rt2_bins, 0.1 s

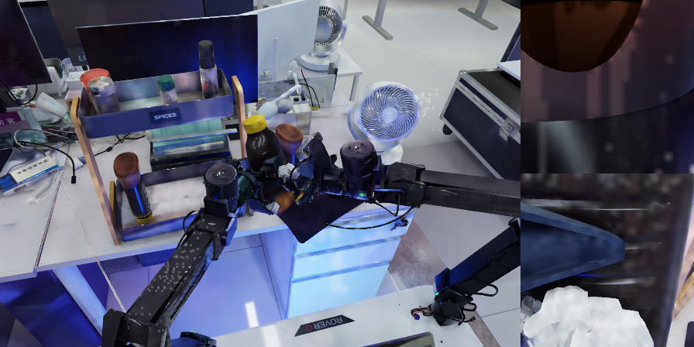R 268 34 306, 68 66 -32, 69 -72 -1, 44. L 312 73 328, 69 -72 -1, 67 65 -36, 56. Camera -286 236 867, 71 -17 -69, -24 -97 0

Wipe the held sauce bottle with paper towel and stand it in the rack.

0 127 127 125 128 129 128 255 129 128 128 127 129 131 209
